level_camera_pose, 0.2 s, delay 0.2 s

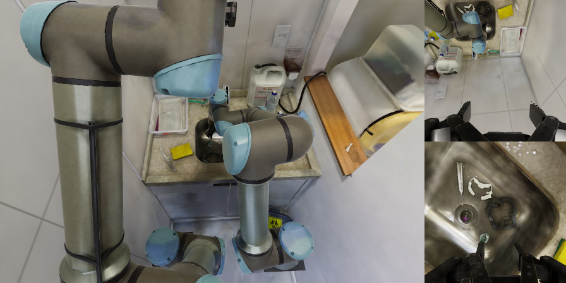R -7 988 694, -7 99 7, -74 0 -67, 46. L -37 273 489, -8 71 70, -100 -10 -2, 88. Camera 1062, -1 84 55, 100 2 0
R498747424493599507426500433046 L491568372492571570400490498088

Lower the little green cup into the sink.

done
